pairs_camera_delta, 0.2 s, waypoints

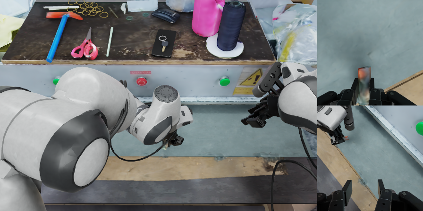R 285 34 770, -35 31 88, 62 -63 47, 44. L 35 151 994, 4 53 84, 88 38 -29, 20. Camera 933, 0 -59 -80

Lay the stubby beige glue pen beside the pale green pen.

R: position x=+0 y=+0 z=+0 rotation rx=+0.0 ry=+0.0 rz=+0.1 grip=-1 | L: position x=-9 y=-40 z=-48 rotation rx=-1.1 ry=-1.3 rz=-1.8 grip=-20
